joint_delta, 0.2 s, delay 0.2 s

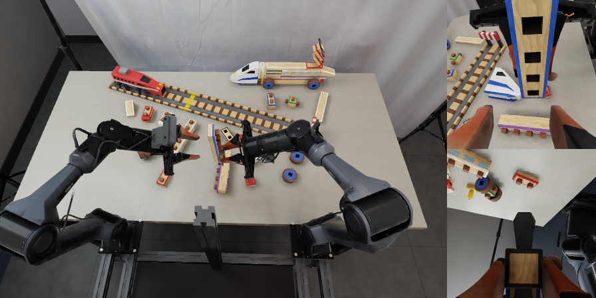R joints 15 76 -42 70 57 65, 187 -32 220, 5 85 -53, -98 -5 -18, 31. L joints -22 64 -44 -63 56 103, 186 55 258, 18 -84 -51, -97 -6 -25, 48. Camera -192 -49 903, 50 3 -86, 3 -100 -2

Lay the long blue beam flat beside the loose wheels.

R504486496520500495487 L497508495493513502499
